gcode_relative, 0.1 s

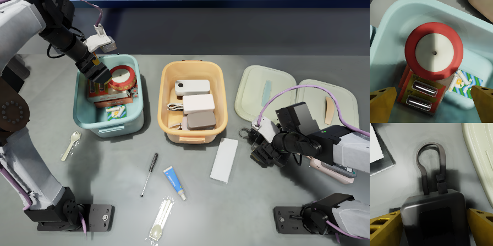R 234 -248 32, 37 14 -92, 70 -69 17, 75. L 442 311 166, 21 -27 -94, -79 -61 0, 94. Camera -8 23 608, 49 1 -87, 1 -100 0

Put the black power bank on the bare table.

T1 G91 G1 X0.3 Y-0.7 Z0.3 A-0.2 B0.0 C-0.2 S34.8
T2 G91 G1 X0.0 Y0.0 Z0.0 A0.0 B0.0 C0.0 S94.2
